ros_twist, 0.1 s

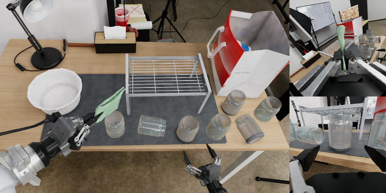R 485 -238 41, 96 26 1, 26 -96 -2, 101. L 477 103 325, 70 -70 -16, -71 -66 -24, 7. Camera 153 14 857, 58 -6 -81, -5 -100 4

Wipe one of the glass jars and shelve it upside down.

right_twist: {linear: {x: 0.026, y: 0.009, z: -0.013}, angular: {x: -0.10, y: 0.06, z: 0.03}}
right_gripper: {position: 0.101}
left_twist: {linear: {x: -0.001, y: 0.000, z: -0.005}, angular: {x: 0.28, y: -0.27, z: -0.09}}
left_gripper: {position: 0.000}
